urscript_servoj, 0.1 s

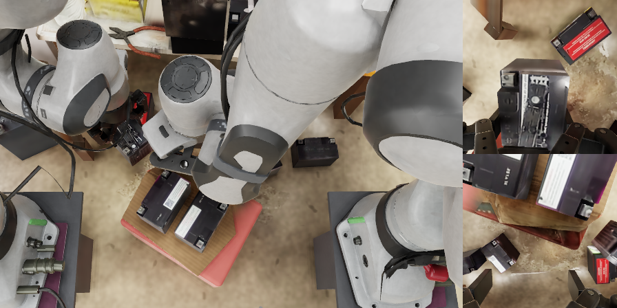R joints 79 20 -14 -153 -4 170 -96, 182 -4 328, 6 -7 -100, 25 97 -5, 88. L joints -19 37 -12 -159 -4 192 -67, 240 170 237, -11 -6 -99, 66 -75 -3, 68. Camera -108 6 1216, 29 -7 -95, -2 -100 7
servoj([1.3855, 0.3409, -0.2451, -2.6764, -0.0688, 2.9695, -1.6830]) # right
rq_move(1) # right
servoj([-0.3243, 0.6515, -0.2058, -2.7765, -0.0639, 3.3441, -1.1670]) # left
rq_move(59) # left

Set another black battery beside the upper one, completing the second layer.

servoj([1.2335, 0.3829, -0.1819, -2.7310, -0.1053, 3.1072, -1.8476]) # right
rq_move(0) # right
servoj([-0.2956, 0.3869, -0.2715, -2.8559, -0.1062, 3.1804, -1.2344]) # left
rq_move(175) # left
